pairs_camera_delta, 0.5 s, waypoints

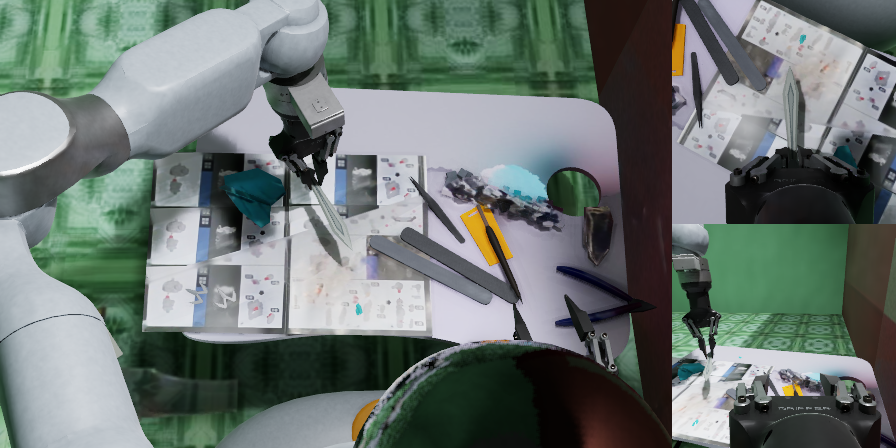R 239 97 1054, -21 -74 63, 98 -18 12, 60. L -29 -56 1226, 8 53 85, -89 42 -17, 13. Camera 1170, 0 -39 -92

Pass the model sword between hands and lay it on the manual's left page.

R: position x=-118 y=-25 z=+44 rotation rx=-0.7 ry=-9.7 rz=-13.4 grip=-26 | L: position x=-65 y=+58 z=-31 rotation rx=+0.1 ry=-9.4 rz=-22.0 grip=-13
